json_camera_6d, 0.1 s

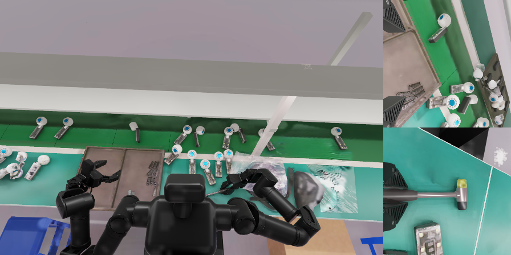R 199 393 1330, -50 58 64, -25 -81 54, 22. L -425 214 1170, 39 -23 89, 85 47 -25, 96. Camera 1342, 2 -55 -83
{"right": {"position": [0.199, 0.393, 1.330], "rotation": [-0.830, -0.107, -0.548, -0.251, -0.805, 0.538], "gripper": 0.022}, "left": {"position": [-0.425, 0.214, 1.170], "rotation": [0.365, -0.853, -0.373, 0.846, 0.471, -0.248], "gripper": 0.096}}

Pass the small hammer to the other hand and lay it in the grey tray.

{"right": {"position": [0.177, 0.392, 1.319], "rotation": [-0.827, -0.105, -0.552, -0.254, -0.806, 0.534], "gripper": 0.005}, "left": {"position": [-0.379, 0.215, 1.184], "rotation": [0.438, -0.823, -0.363, 0.785, 0.546, -0.293], "gripper": 0.082}}
